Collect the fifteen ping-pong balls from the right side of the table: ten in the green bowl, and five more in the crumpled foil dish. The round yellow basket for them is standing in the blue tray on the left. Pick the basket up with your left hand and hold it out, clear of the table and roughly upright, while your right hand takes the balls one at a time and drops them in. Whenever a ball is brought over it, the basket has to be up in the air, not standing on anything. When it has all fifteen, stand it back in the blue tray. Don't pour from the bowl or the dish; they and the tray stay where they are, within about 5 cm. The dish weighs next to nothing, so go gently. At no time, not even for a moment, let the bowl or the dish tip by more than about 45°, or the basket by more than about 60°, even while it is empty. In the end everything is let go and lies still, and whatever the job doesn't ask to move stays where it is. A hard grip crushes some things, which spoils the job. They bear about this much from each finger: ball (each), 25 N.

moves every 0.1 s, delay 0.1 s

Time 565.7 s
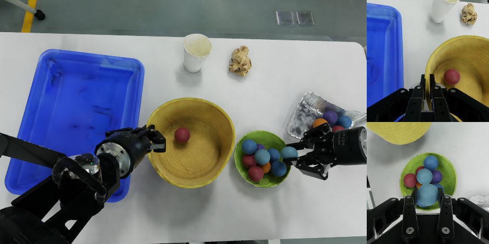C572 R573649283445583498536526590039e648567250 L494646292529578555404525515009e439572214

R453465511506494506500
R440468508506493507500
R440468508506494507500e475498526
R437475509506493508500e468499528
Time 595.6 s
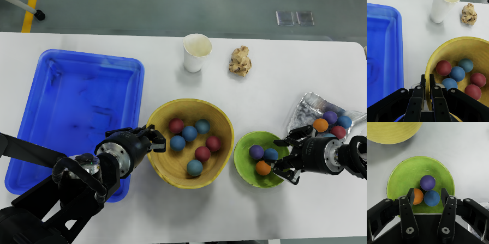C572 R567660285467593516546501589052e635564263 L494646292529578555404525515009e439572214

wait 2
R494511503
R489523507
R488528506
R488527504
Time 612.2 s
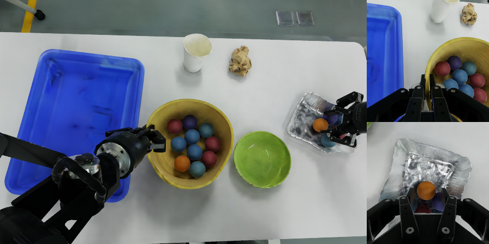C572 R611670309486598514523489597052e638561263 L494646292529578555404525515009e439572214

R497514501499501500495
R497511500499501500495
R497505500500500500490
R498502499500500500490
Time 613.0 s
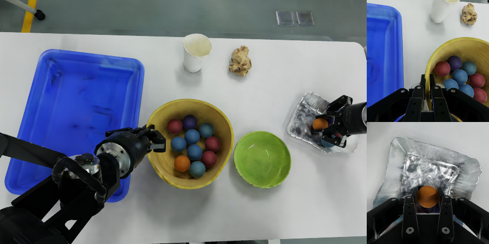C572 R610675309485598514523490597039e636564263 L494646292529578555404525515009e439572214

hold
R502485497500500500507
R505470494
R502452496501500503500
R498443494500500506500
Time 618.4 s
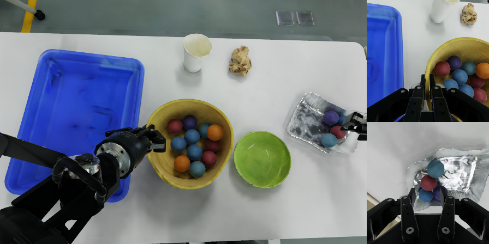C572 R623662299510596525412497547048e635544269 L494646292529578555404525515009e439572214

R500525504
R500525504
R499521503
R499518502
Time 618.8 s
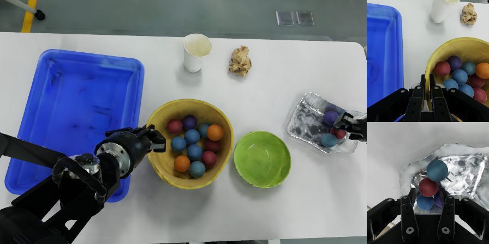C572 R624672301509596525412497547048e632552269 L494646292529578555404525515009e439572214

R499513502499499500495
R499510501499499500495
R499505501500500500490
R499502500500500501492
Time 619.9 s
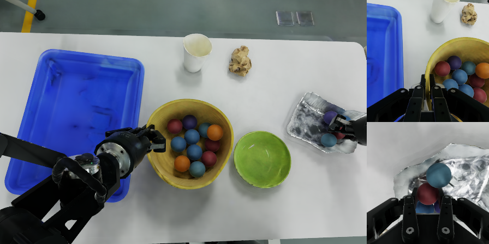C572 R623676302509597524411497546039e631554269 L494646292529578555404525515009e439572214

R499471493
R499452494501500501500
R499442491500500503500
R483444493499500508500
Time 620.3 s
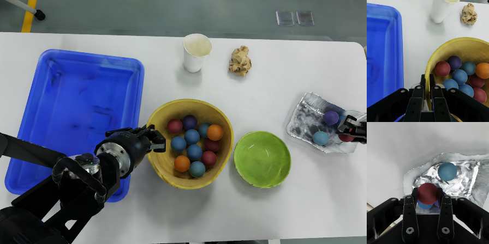C572 R622660296506597522411495546039e636542269 L494646292529578555404525515009e439572214

R469451496499499511500
R452466499499499513500
R444478502499499513500
R439484500498498514500
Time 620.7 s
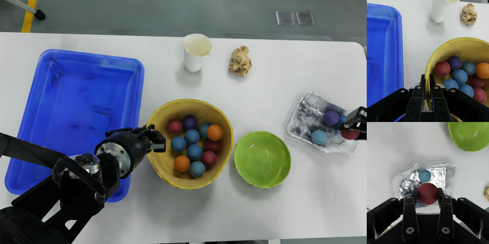C572 R607646294491598520413482546039e640530267 L494646292529578555404525515009e439572214

R438485499498498514500
R439485499498497513500
R438485498497497513500
R438486499498498513500e488511507
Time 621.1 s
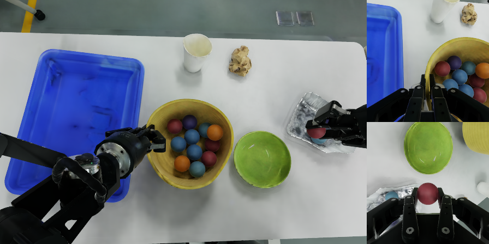C572 R581639292471594515417467545039e636531269 L494646292529578555404525515009e439572214

R438486499498498513500e488514507
R440488496497498513500
R439488497497498513500
R438493496497498514500
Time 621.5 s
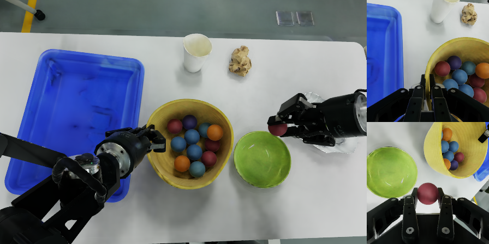C572 R553631291450586510425452545039e628537273 L494646292529578555404525515009e439572214

R437498495497497514500
R439506493497498513500
R441511493497498512500
R454513492497498508500
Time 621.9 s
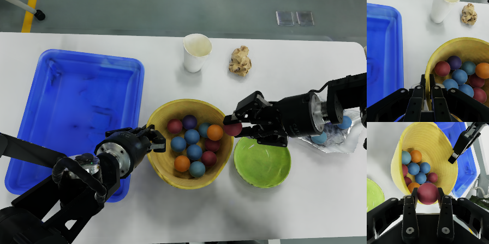C572 R531631290436576506434441545039e619545274 L494646292529578555404525515009e439572214

R465513494499499504500
R481507496
R493502496e498508498
Re502505498
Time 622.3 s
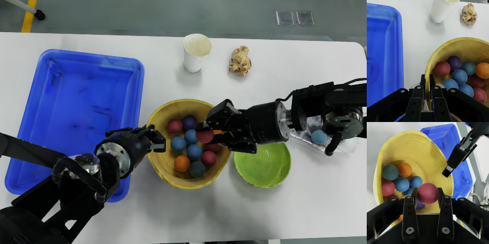C572 R519635287431573504436438545039e611553274 L494646292529578555404525515009e439572214

R501502501
hold
hold
hold
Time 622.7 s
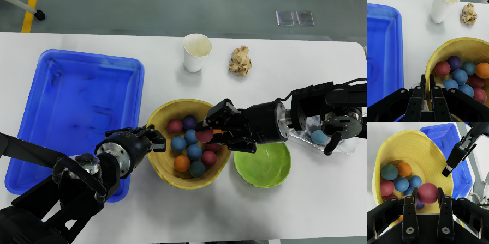C572 R519635288431573504437438546039e611554274 L494646292529578555404525515009e439572214

hold
R500499500500500500514
R500498500500500500514
R516494502500500499509
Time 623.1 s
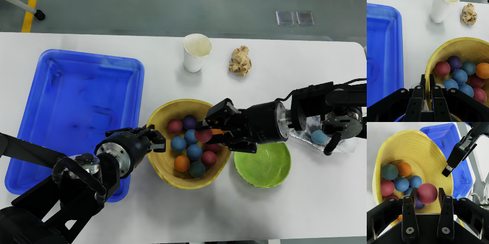C572 R519635287432573504436438546051e613553274 L494646292529578555404525515009e439572214

R532490506500501498500
R549492512502501494500
R557495512503501490500
R560500513502502489500
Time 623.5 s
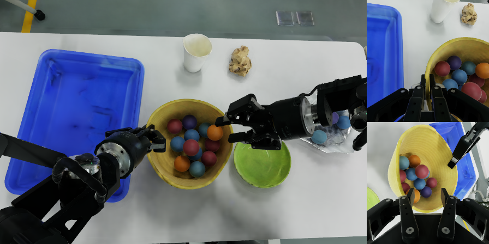C572 R536633290438578505432443545052e622547273 L494646292529578555404525515009e439572214

R559504513502502490500e531486491
R559510512503502490500e528491490
R558513511502503490500
R559516509501502489500
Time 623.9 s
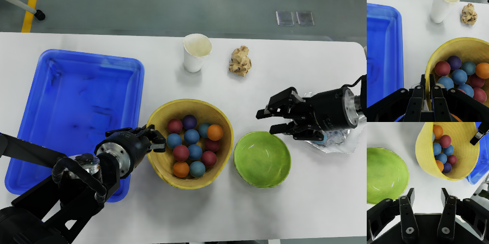C572 R557636295449585509425450544052e632542271 L494646292529578555404525515009e439572214

R558515510502502489500
R558515511503502489500
R558515510502502490500
R558515510502502490500
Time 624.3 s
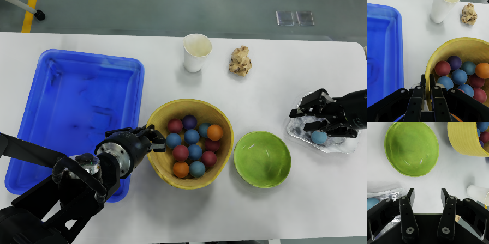C572 R580643299463592512419461544052e638540268 L494646292529578555404525515009e439572214

R558516510502502489500
R557516509502502490500
R557517508502502490500
R555519508501502490500
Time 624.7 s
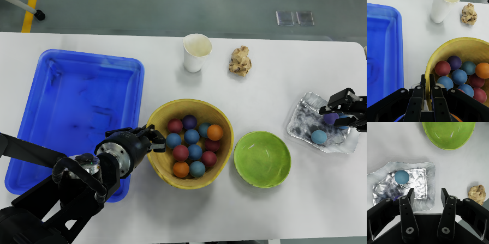C572 R606651305479596517414474545052e642541266 L494646292529578555404525515009e439572214

R551520508501502490500
R534522506501501493500e500519497
R518523504500500497500e497522498
R507515500
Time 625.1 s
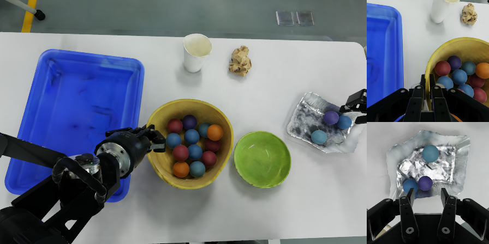C572 R622659309489598519413482545052e642546265 L494646292529578555404525515009e439572214

R501505499
hold
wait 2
R491500491501497500500
R483500482501495500500
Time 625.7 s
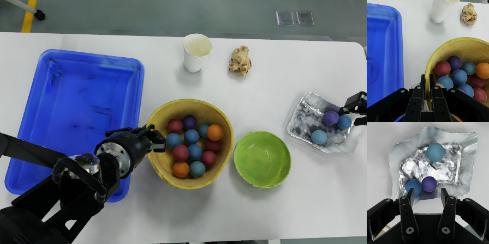C572 R621661307490598519412482544052e642548265 L494646292529578555404525515009e439572214

R476500475501493500500
R475500473501492499500
R479513481500494500500
R485526493500496500500
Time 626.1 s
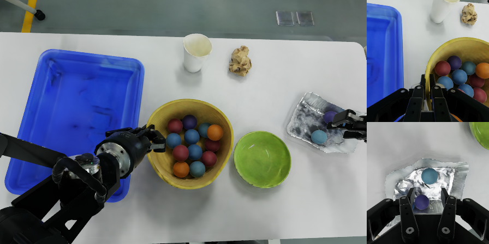C572 R612662298488597520408482536052e642547265 L494646292529578555404525515009e439572214

R491531498
R493528500
R495521501500500500495
R496516501500500500495
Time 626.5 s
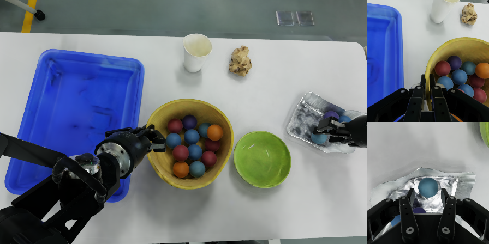C572 R609673298488597520407482533051e636556266 L494646292529578555404525515009e439572214

R498509500500500500490
R499503499500500500490
R499500500500500500491
R500500500500500500495
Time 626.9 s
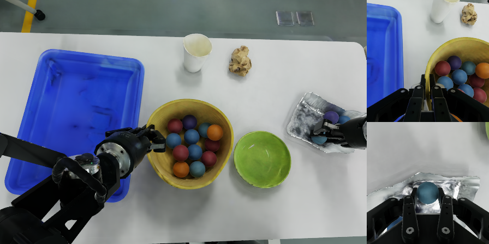C572 R609675298488597520407482533039e635559265 L494646292529578555404525515009e439572214

hold
hold
R502486498500500500495
R504471495500500500507
R504454495500501503500
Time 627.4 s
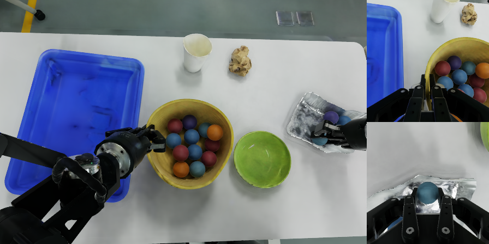C572 R608670296488597519407482533039e638554265 L494646292529578555404525515009e439572214

R501445493500500505500
R480453497499500508500
R459465500499500510500
R445473499499498511500
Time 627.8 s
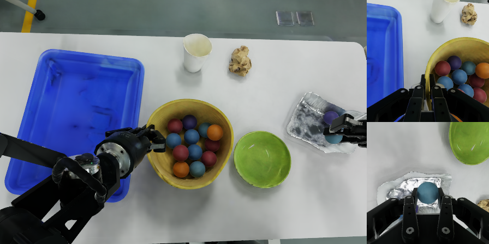C572 R599652293477596516410472534039e644542265 L494646292529578555404525515009e439572214

R444478499498498511500
R441480499498498511500
R441480498498498511500
R441480498498498511500
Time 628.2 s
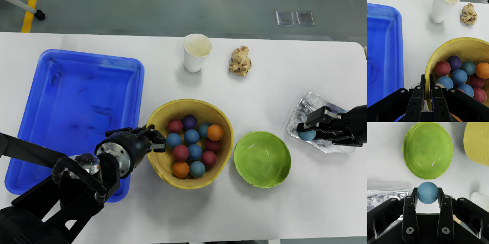C572 R576643292461591513415459534039e639541268 L494646292529578555404525515009e439572214

R442480498499498511500
R442480498499498511500
R441481497498498512500
R440485498498498511500e478516508
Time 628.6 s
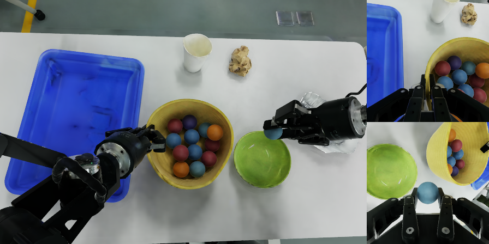C572 R555636291448585510421448534039e633543271 L494646292529578555404525515009e439572214

R439490496498498511500
R441500493497498511500
R443505493497498511500
R454508493498499507500
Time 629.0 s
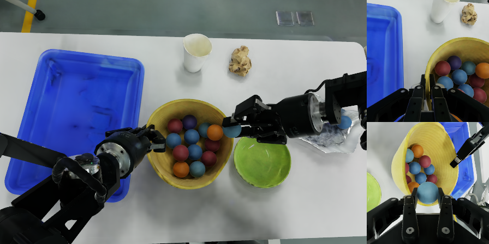C572 R528632289433574506431436534039e621551273 L494646292529578555404525515009e439572214

R465508493499499503500
R482505496
R494502498
hold
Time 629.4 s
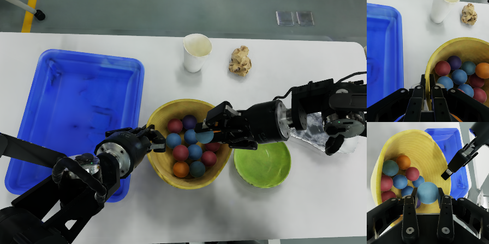C572 R519634287431573504432434534039e613556273 L494646292529578555404525515009e439572214

hold
hold
R500499501500500500514
R500498501500500500514
